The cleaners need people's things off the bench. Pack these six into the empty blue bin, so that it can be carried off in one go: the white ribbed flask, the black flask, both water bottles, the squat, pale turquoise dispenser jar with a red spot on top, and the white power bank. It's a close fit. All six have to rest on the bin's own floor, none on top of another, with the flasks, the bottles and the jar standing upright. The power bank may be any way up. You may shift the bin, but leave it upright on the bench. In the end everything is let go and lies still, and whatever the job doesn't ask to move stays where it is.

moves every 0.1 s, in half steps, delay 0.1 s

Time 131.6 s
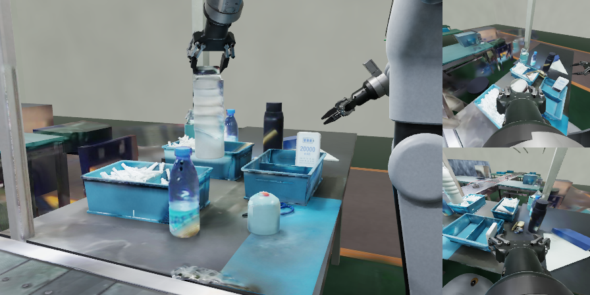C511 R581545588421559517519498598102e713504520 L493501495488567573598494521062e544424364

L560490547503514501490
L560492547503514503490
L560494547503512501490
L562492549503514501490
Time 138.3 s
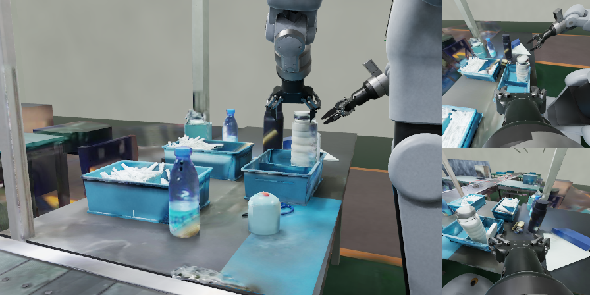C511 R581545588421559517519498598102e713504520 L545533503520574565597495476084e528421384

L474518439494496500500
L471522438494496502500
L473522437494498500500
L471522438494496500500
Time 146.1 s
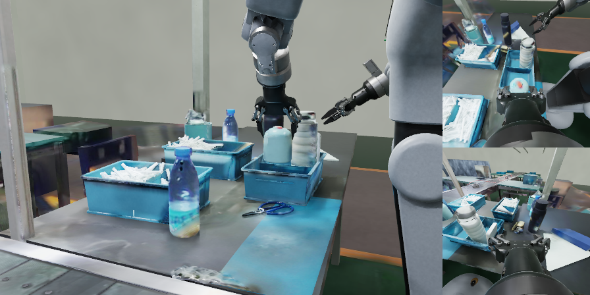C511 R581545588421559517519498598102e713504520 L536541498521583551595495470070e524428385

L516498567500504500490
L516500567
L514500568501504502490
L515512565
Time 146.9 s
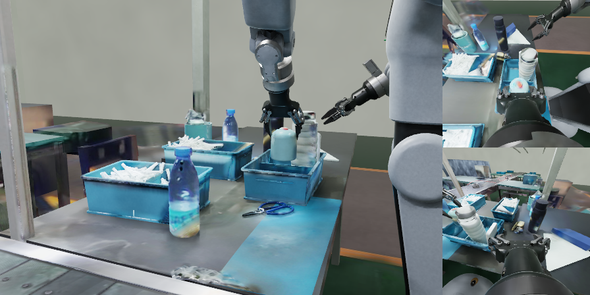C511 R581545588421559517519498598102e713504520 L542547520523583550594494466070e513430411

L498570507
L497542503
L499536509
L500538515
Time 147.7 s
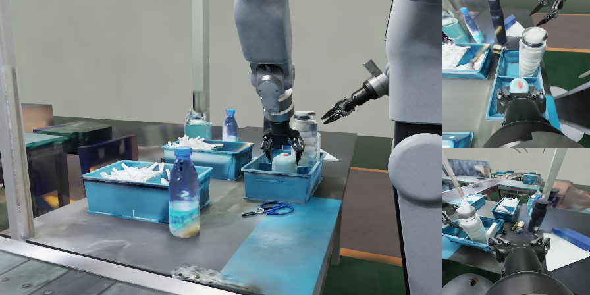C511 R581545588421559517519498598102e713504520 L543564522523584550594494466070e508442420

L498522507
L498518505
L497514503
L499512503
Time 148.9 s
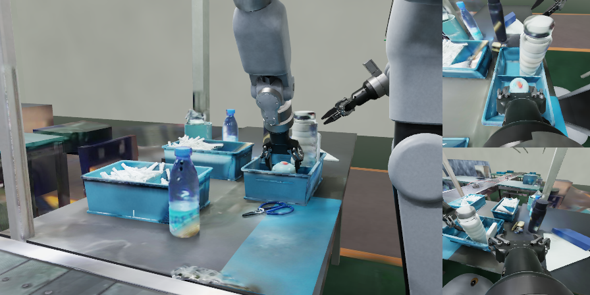C511 R581545588421559517519498598102e713504520 L544570524523583550594494466070e508446423

hold
hold
L497502499501500502521
L497502499501500502521
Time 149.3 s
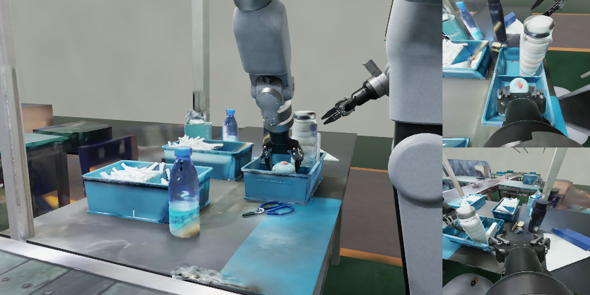C511 R581545588421559517519498598102e713504520 L543571524523583550594495466071e508446424

L501502497500500500519
L504498500499500498507
L503498501
L503498501
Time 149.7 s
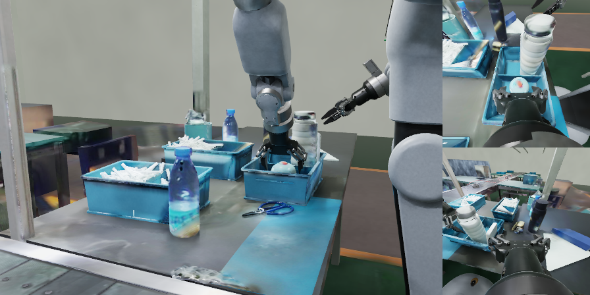C511 R581545588421559517519498598102e713504520 L543571524523584550594495466090e508446424

hold
hold
L497476488
L493456477
L488430459
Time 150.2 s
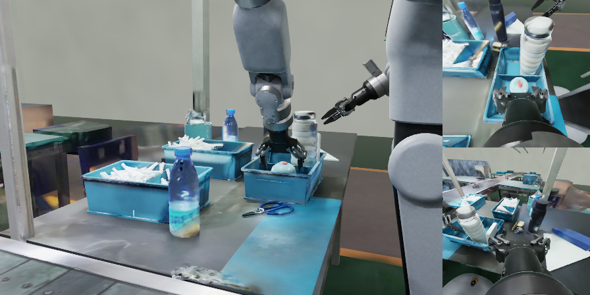C511 R581545588421559517519498598102e713504520 L542568522523584550594495466090e508443421

L488414447
L481412441
L478422438503500501500
L475442441504494500500e542484393
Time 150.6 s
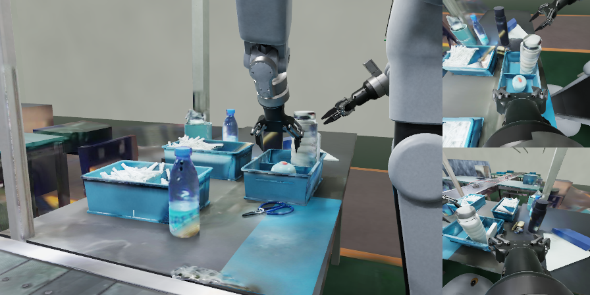C511 R581545588421559517519498598102e713504520 L538552512522583550594495466090e514433405

L475456448506488500500e543502397
L474468450506488498500
L471472449506488498500
L467474449506488500500
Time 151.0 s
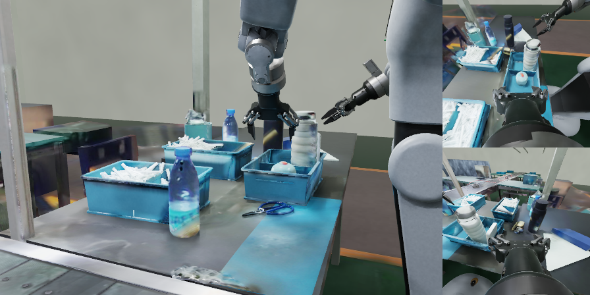C511 R581545588421559517519498598102e713504520 L530543500518581556597496475090e524432383

L469474448506488500500
L467474449506488500500
L467476449506488498500
L466478451506488498500
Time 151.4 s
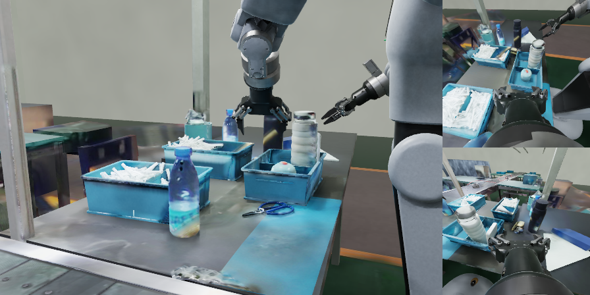C511 R581545588421559517519498598102e713504520 L523538489513579560598496483090e536438367

L461478451506488500500
L456480449506488500500e573574435
L457482450506488500500
L455482451507486502500
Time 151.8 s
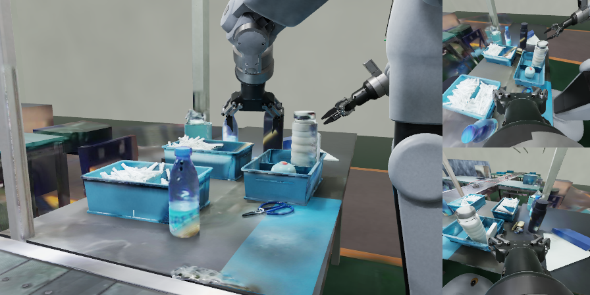C511 R581545588421559517519498598102e713504520 L516535478509576564599496490090e550450354

L455484451507488502500
L455486451506488500500
L450486449506486500500
L450488449506486500500
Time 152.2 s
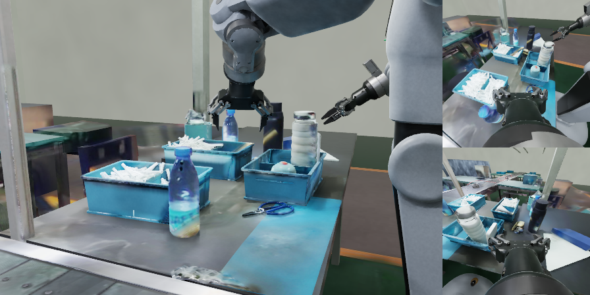C511 R581545588421559517519498598102e713504520 L509532469504574567600497497090e561464348

L451490446506486500500
L451494446506488500496
L451496446506488500500
L450498444506486500494
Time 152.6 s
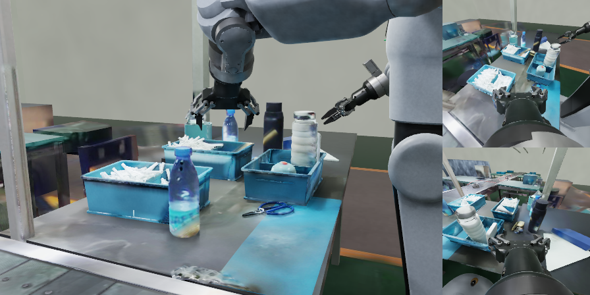C511 R581545588421559517519498598102e713504520 L498531458498571571600496506088e570473346

L452498444506486500500
L472500466503492501500e511494496
L473500470503494501500e505488496
L473500470502494499500
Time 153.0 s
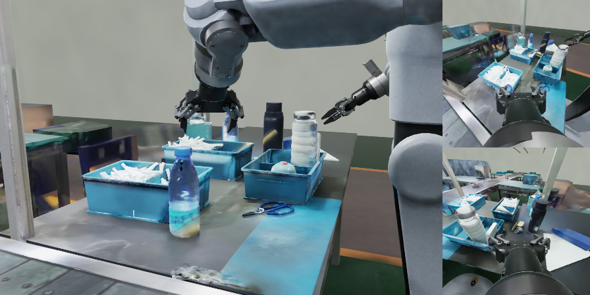C511 R581545588421559517519498598102e713504520 L492530450494568573599496512084e574475346

L469500465504492499500
L483500479
L484500482502496499500
L485500484
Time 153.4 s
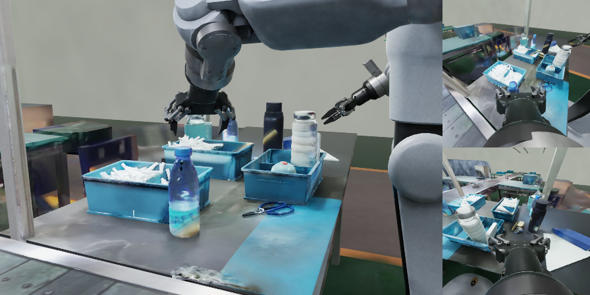C511 R581545588421559517519498598102e713504520 L488531445491567573599495516084e574475346

L484498482503496501500
L488498485
L491500488e501494497
L492500490500498500500
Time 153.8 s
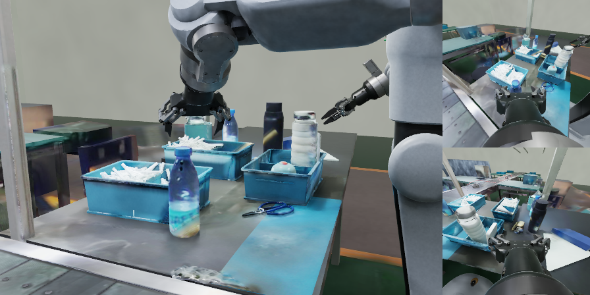C511 R581545588421559517519498598102e713504520 L486531443490567574598495518084e575475346

L490500491
L490500491500498500500
L492500490
L495498493502498499500
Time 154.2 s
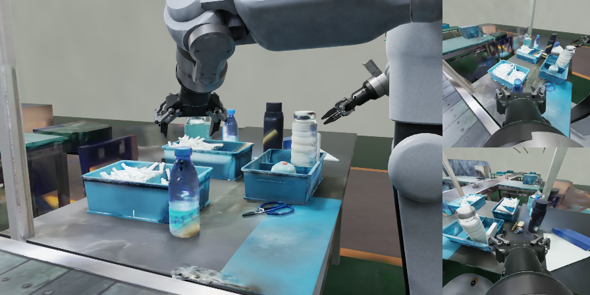C511 R581545588421559517519498598102e713504520 L484531441489567574598495519084e574474345

L497498497
hold
hold
hold
L496512512500500500489
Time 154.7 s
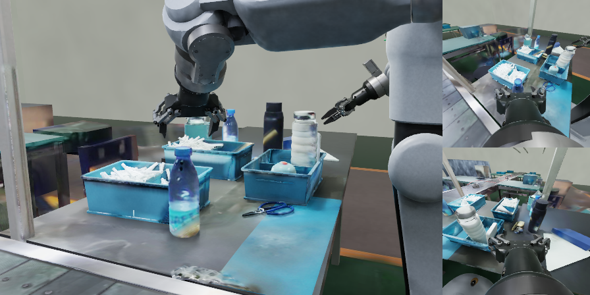C511 R581545588421559517519498598102e713504520 L484531441489566574598495519084e574474346

L493524526500500500489
L493534537500500500481
L492536540500500500487
L494538539498502501492
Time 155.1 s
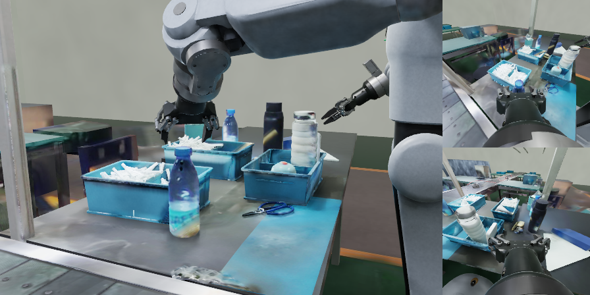C511 R581545588421559517519498598102e713504520 L482535446488566574598495520068e569471346

L495536536
L498528527
L498522518
L499512509499500498460
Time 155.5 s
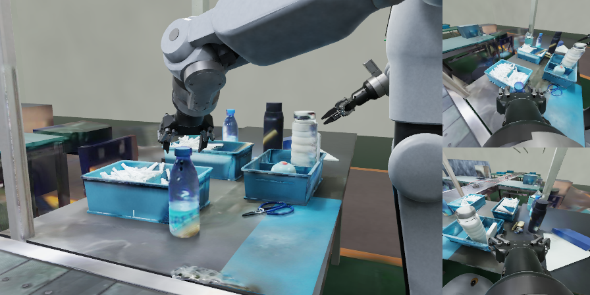C511 R581545588421559517519498598102e713504520 L480541453488566574598496520063e562464348

L501506502499500498460
L499502498500500500460
L500500500500500500465
L500500500500500500465
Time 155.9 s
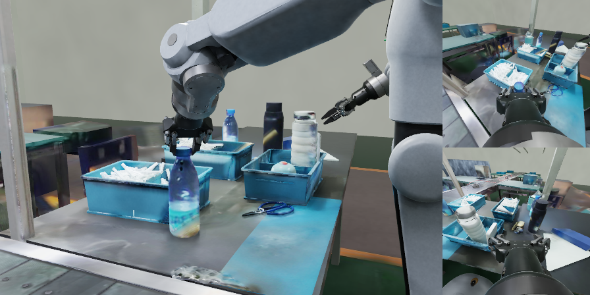C511 R581545588421559517519498598102e713504520 L480542454489566574598495520037e560462348

L500500500500500500465
L501476497
L503450492
L506408498
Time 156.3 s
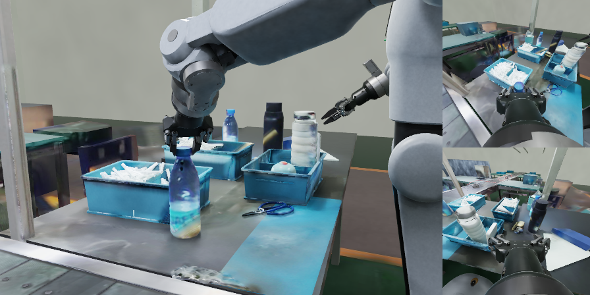C511 R581545588421559517519498598102e713504520 L481540452489567573598494520037e561464348

L508386499501504504490
L518382508501506504490
L527388513501506504490
L542422531503510503490
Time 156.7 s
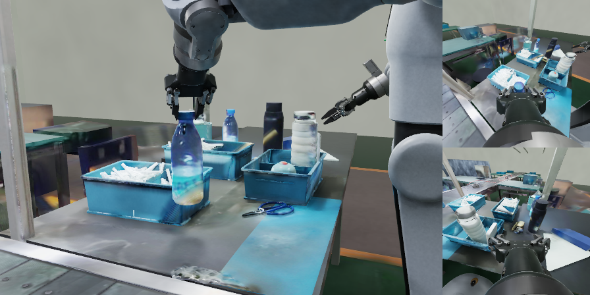C511 R581545588421559517519498598102e713504520 L483520451490567573598494519037e567471347

L548452541503516503490
L558480548500518500490e491478499
L554484550500516500490e487474499
L553490548501514502490
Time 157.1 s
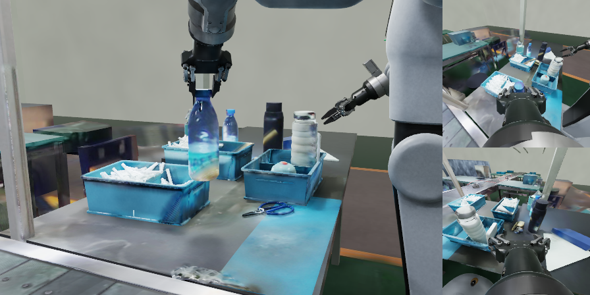C511 R581545588421559517519498598102e713504520 L492512459496566575599494510037e567470347

L546494540501512502490
L538494532500510500490
L523496519500506500490
L519496516501506502490
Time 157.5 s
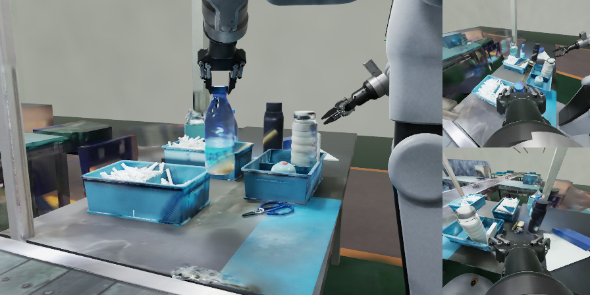C511 R581545588421559517519498598102e713504520 L500511465501566575600495503037e565468347

L520496518501506502490
L523496519500506500490e492482501
L517496515e492480501
L513496512499504503490
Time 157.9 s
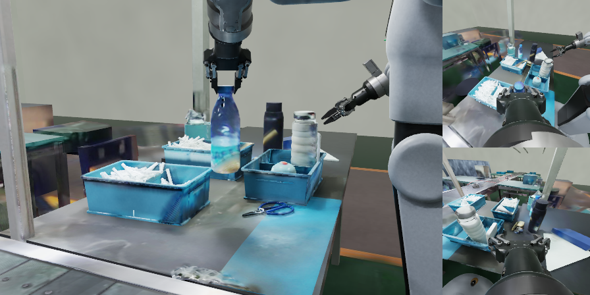C511 R581545588421559517519498598102e713504520 L503511468503566575600494501037e565466347

L513494510
L513494510501504502490
L511496511
L511496511500504500490
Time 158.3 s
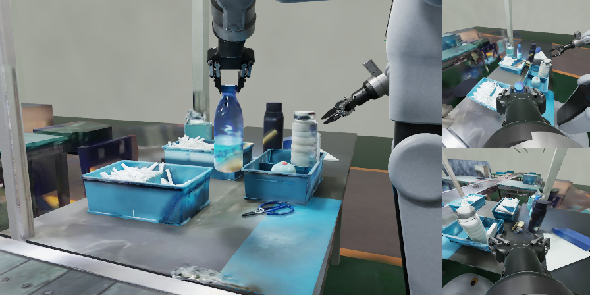C511 R581545588421559517519498598102e713504520 L504511469504566575600495499037e564465347

L510498509
L507498506
L506498504
L503498503
